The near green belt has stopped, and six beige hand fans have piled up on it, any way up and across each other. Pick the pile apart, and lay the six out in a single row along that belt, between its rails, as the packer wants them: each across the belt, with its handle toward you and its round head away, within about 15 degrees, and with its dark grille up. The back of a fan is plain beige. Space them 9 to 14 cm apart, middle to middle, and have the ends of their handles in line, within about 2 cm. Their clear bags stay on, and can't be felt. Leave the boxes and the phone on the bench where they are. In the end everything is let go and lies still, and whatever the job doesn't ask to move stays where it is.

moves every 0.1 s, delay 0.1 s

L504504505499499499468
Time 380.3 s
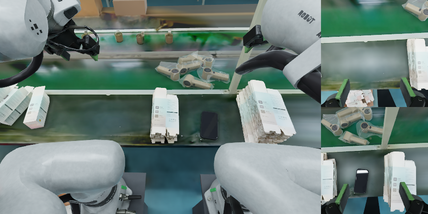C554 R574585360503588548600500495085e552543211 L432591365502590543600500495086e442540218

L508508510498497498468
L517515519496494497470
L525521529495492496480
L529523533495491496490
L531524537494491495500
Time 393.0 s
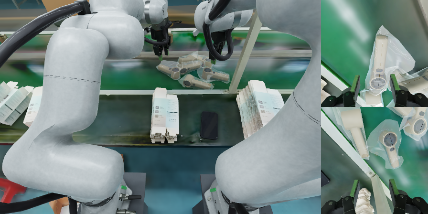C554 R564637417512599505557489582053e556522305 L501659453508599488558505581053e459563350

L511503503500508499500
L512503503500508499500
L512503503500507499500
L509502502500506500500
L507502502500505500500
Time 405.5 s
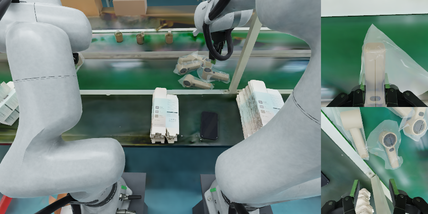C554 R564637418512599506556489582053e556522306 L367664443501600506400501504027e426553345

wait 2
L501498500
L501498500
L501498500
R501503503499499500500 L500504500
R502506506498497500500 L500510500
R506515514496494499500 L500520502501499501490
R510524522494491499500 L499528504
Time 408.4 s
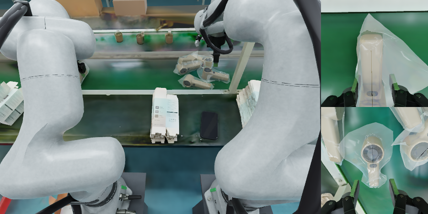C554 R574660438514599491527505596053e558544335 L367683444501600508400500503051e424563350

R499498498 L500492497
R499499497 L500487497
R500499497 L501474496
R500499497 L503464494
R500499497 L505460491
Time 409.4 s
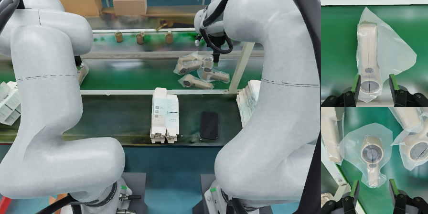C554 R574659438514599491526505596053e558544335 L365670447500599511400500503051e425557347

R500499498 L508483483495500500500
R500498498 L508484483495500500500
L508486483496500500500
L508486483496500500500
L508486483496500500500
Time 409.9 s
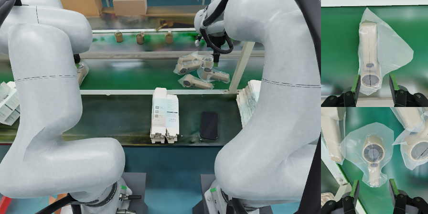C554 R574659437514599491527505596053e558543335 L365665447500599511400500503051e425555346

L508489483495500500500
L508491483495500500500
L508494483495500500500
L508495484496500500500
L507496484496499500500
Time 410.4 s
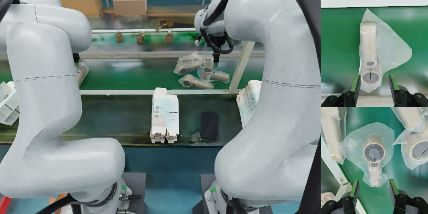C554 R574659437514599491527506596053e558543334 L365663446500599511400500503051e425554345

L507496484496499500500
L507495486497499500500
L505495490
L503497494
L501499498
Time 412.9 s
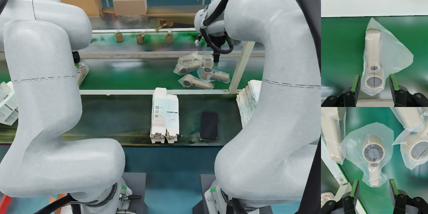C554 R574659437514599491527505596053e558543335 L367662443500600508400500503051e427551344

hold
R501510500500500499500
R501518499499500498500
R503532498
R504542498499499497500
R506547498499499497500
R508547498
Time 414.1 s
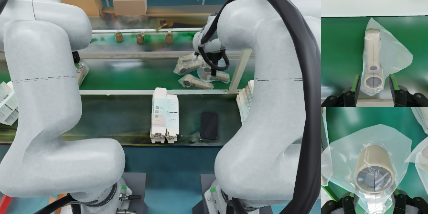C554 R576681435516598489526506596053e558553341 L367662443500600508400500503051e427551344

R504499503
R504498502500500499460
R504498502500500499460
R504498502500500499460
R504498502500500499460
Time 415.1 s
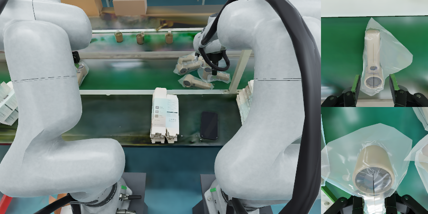C554 R577682436517598490526505596027e559553342 L367662443500600508400500503051e427551344

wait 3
R499495500
R499489500
R499473498
R499458495
R497440492499501500490
R494428491499503500490
R481427490499509501490
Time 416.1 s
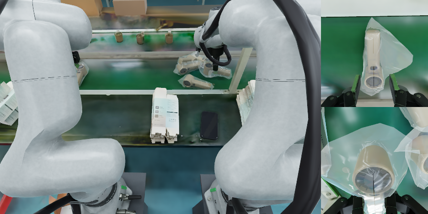C554 R578675438517598491527504596027e559551340 L367662443500600508400500503051e427551344

R469431490500515501490
R456449491500520502490
R448465492500524503490
R458482492500519503490
R459491493500520502490
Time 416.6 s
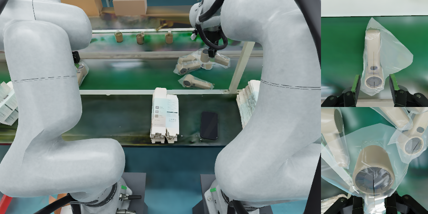C554 R567652438516598490545502589027e555542333 L367662443500600508400500503051e427551344

R458494494500523502490
R452495495500527503490
R447495498500528503490
R446499500499529502490
R446502501499529502490
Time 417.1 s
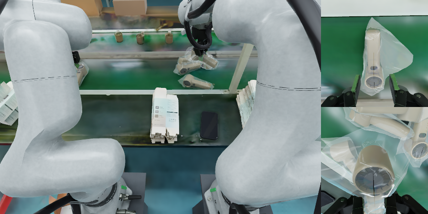C554 R552650438512599488570500572027e550542333 L367662443500600508400500503051e427551344

R447507502499529501490
R448509502498529501490
R463507501498521501490
R464508501498521501490
R462510501498523501490
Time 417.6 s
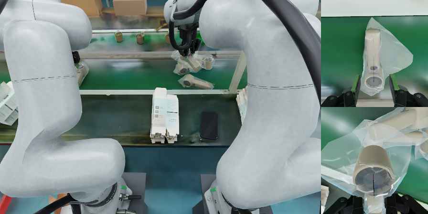C554 R534653439507599486589500545027e545546336 L367662443500600508400500503051e427551344

R470507500498518501490
R465510500498519501490
R464511500497520501490
R467510500497518501490
R470510500497516500490
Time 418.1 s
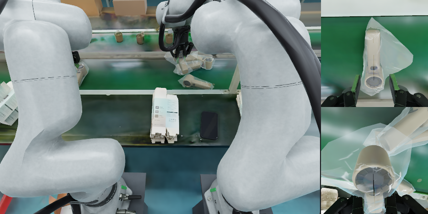C554 R523657440504599485597500522027e541551338 L367662443500600508400500503051e427551344

R473509501497514500490
R476508500497513500490
R479507500498511501490
R482505499498509501490
R485503498498507501490
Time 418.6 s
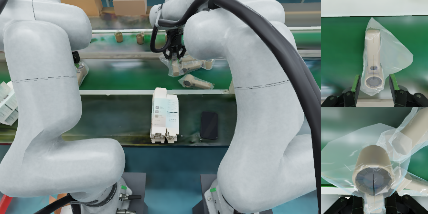C554 R515661440502599483600499506027e538555341 L367662443500600508400500503051e427551344

R487503498498507501490
R487502498498506501490
R487503497497506501490
R487503497497506501490
R489502496498504501490
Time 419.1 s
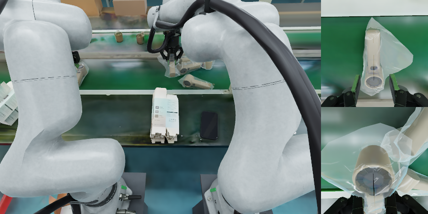C554 R511662441501599483600499499027e537558341 L367662443500600508400500503051e427551344

R492500496498503501490
R494499496
R495498497
R495498497
R495498496
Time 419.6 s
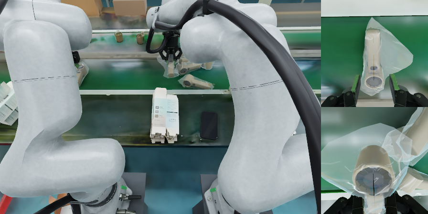C554 R510663441500598483600499497027e536559342 L367662443500600508400500503051e427551344

R495499496
R497499497
R498500498
R500500500
hold
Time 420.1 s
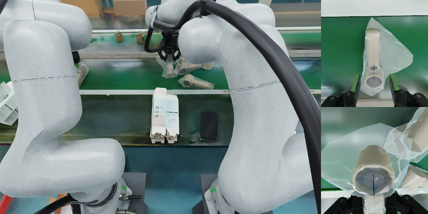C554 R509663440499598481600500496027e535559342 L367662443500600508400500503051e427551344

hold
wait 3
R500506500
R500513501
R500524502
R500532505501499501490
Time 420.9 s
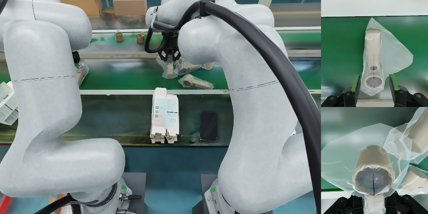C554 R509664440500598480600499496027e535560342 L367662443500600508400500503051e427551344

R500540507
R499545510502499501490
R499540509503499501490
R498533509503499502490
R498522509503499502490
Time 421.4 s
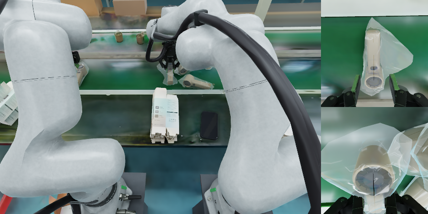C554 R510678439501598479600498495027e534566345 L367662443500600508400500503051e427551344

R498513508503499502490
R498506508503499502490
R498502507502499502490
R498502506502499502525
R498502505502499502525
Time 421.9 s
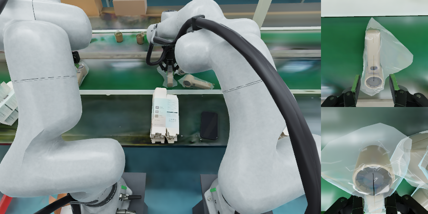C554 R509682440501598480600498495027e534570346 L367662443500600508400500503051e427551344

R499502504502499502525
R499502504502499502517
R499503503502499502508
R499503502
R500503500
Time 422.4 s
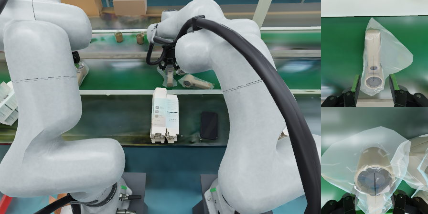C554 R509682442500598481600499496052e534570346 L367662443500600508400500503051e427551344

R500502498
R500501497
R500500497
R500499497
R501499498
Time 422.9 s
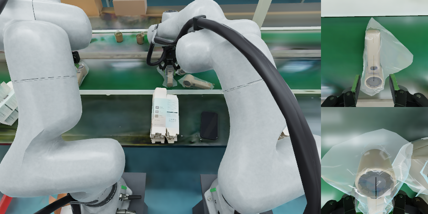C554 R509683442499598482600500496052e534570346 L367662443500600508400500503051e427551344

R501492499
R501486499
R501469499
R501453499
R506443501500503499500
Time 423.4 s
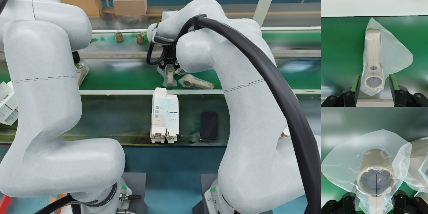C554 R509680443499599483600501496052e534569346 L367662443500600508400500503051e427551344

R511438501499506497500
R521447506501513495500
R528459511502520494500
R532472515504525493500
R533481516504527493500
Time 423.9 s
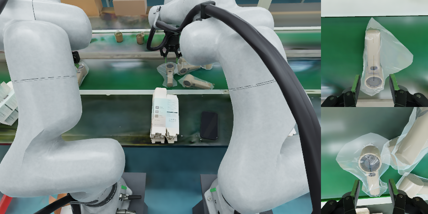C554 R513662448498599488599500486052e536561343 L367662443500600508400500503051e427551344

R532484518505528493500
R530485521506528494500
R527484523507528495500
R524484522507526496500
R518486519506522497500
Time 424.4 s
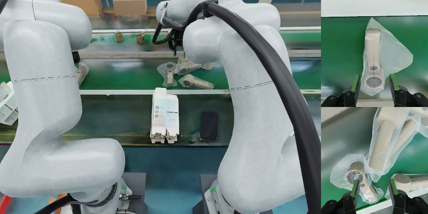C554 R525658455502600495590495456052e538560343 L367662443500600508400500503051e427551344

R514488516505519498500
R510489514505516499500
R509490513504514499500
R507491511504512499500
R506491510503511499500
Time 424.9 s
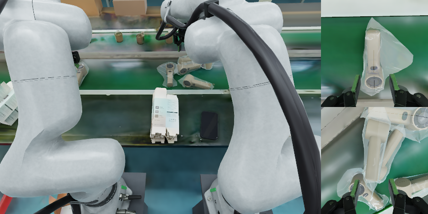C554 R531655459504600500580497439052e539560343 L367662443500600508400500503051e427551344

R504492508502509499500
R504492508502509499500
R504492509502509499500
R504493509502509499500
R502494507502507499500
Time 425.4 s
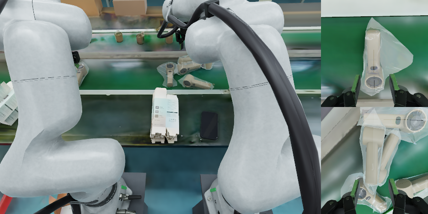C554 R534654461504600502574498433052e540560343 L367662443500600508400500503051e427551344

R500495506502505500500
R499496505501504500500
R499497504501503500500
R499497503500503499500
R498497503500503499500
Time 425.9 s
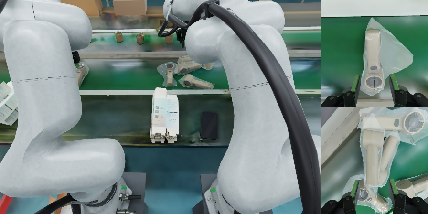C554 R535653462504600503572499431052e540560343 L367662443500600508400500503051e427551344

R498497503
R498498502
hold
hold
R499502499
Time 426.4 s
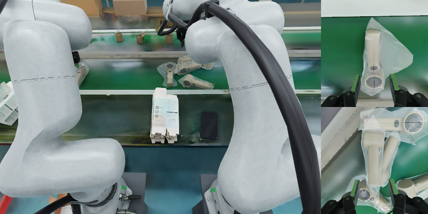C554 R534652463505600504571500429052e540560344 L367662443500600508400500503051e427551344

R500502499
hold
hold
hold
hold
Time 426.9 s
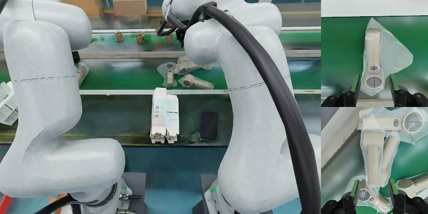C554 R534653463506600503571498429052e539561344 L367662443500600508400500503051e427551344

hold
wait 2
R500508500 L505498501499501499524
R500517500 L510497502499501497524
R500532502 L523493504498503494521
R501543504501500500500 L535490506497505491512
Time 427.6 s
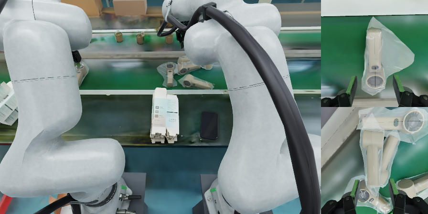C554 R534654463506600502571498429052e539562344 L369662443501600508400501504068e427551344

R501548508 L544486507496506488500
R501549510503500500500 L548484510496506487500
R501536510503500500500 L535487508497504489500
R500526510503500501500 L534488509497504489500
R500519510503500501500 L536488509496505488500
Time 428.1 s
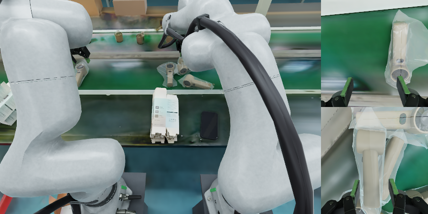C554 R535670462507600501571496429052e538569347 L384658445512599505401512510076e428549343

R500512510503500502500 L529491507497504490500
R499509509503500502500 L532489509497504489500
R499508509503500502500 L536489510497505488500
R498506508503500502500 L529491508497504490500
R498505508503500502500 L532490510497504490500
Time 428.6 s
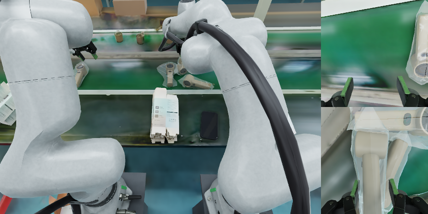C554 R535674463508600501571495429052e538572348 L397654447524597502404523515076e428550343

R498503507503500502500 L535490511497505489500
R498502507503500502500 L529493509497504490500
R498502507503500502460 L531493511497504489500
R498502507503500502460 L534494512497505488500
R499502505502500502460 L527497511497504490500
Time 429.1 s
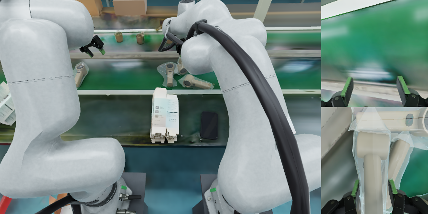C554 R535675464507600502571497429045e538572348 L410649450534594499408534519076e429550344

R500502503502500501461 L530497512498504490500
R500501501501500500470 L534496513497505489500
R500501500500500500472 L527497511497504490500
R500501499500500499472 L530496512498505489500
R501501499500500499472 L533495513498505488500
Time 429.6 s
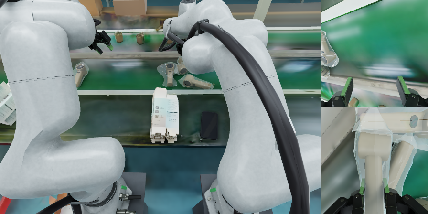C554 R535675465505600504570499429028e539572349 L423645452545589496414544524076e429552345

L527497511498504490500
R501496499 L530496512498504489500
R501490499 L534495512497504488500
R501490499 L528497510497504490500
R501475497 L530497511498504490500
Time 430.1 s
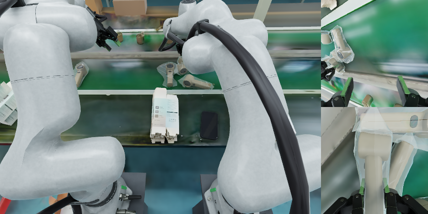C554 R535675465505600504570499429028e539572349 L435642455555583493421554528076e428556347

R500460496 L532496512498504489500
R500456496 L528497510497503490500
R494449491500499501490 L528496510497503490500
R488447485500498503490 L529496510497503490500
R486453481500498503490 L526497510497503491500
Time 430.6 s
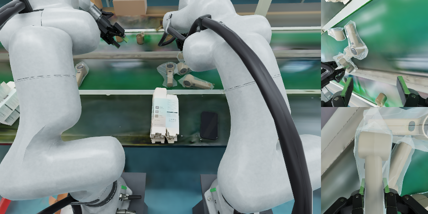C554 R534666468504600508571502429028e539568347 L447638457563577490429562532076e429560349

R476461475501496506490 L520499508497502492500
R467469471503495509490 L514501507497501494500
R459474470505494511490 L511502506496500495500
R455479468506493513490 L506502504496500496500
R455482467507492513490 L503503503496500497500
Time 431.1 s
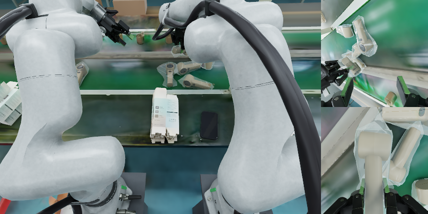C554 R522656465495599513572513432028e539558342 L454636460568572489434567535076e429563351

R455483466508492513490 L501504502496499498500
R470485470506494510490 L500504502496499498500
R471485470506494509490 L500504501496499498500
R469484472507494510490 L500504501496499498500
R463484472509493512490 L500504502497499498500
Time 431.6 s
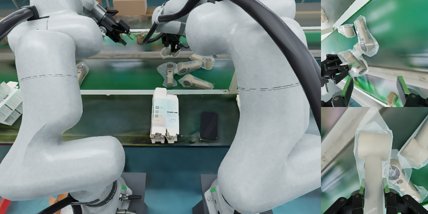C554 R506654459480596522573529438028e538549337 L455637459569571488435568534076e429565352

R473485475507494509490 L500501504
R473485475507494509490 L499497505
R472484475508494509490 L499494505
R466484475510494511490 L499494503
R476485478507495508490 L500496501
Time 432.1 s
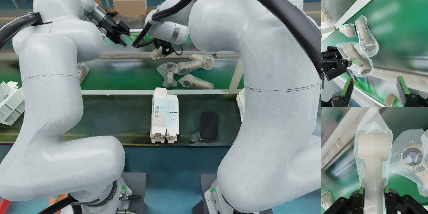C554 R493652455468590529572543445028e538545333 L455638460570570487436570532076e428569353

R475486477508495508490
R473485478509494508490 L500502498
R466484477511494510490 L500502498
R476486480508495507490 L500502498
R478487481508495506490 L500502498
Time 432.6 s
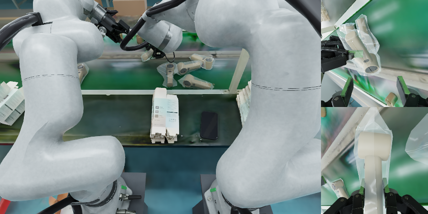C554 R477650449454580538566560455028e541543332 L455637461570570487436570532076e428569353

R482489484507496505490 L500502498
R481489486508496505490 L500501498
R483492488507496505490 L500501498
R486495491506497504490
R489497494505497503490
